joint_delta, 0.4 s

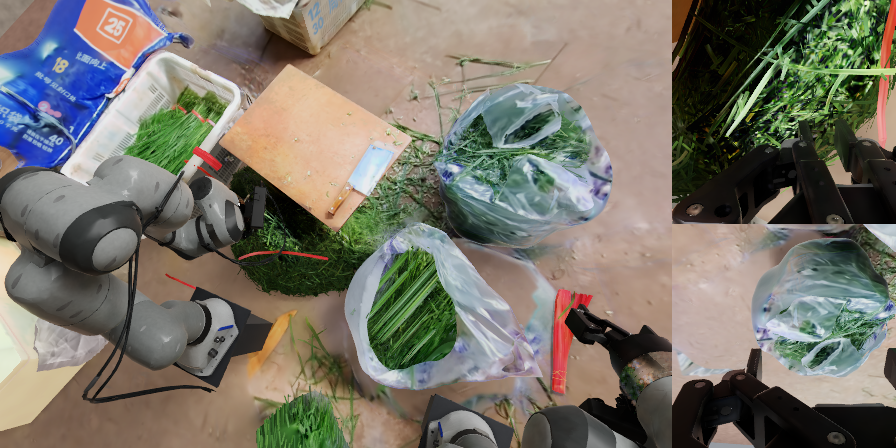R joints -4 -64 -7 -162 -4 126 -7, 344 -446 788, 48 -1 -88, 0 100 -1, 88. L joints -9 17 3 -162 -46 178 -70, 328 411 366, 0 0 -100, -94 -34 0, 22. Camera 213 -133 1444, 19 25 -95, 37 -91 -17

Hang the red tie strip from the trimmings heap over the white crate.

L531511432494440531509499
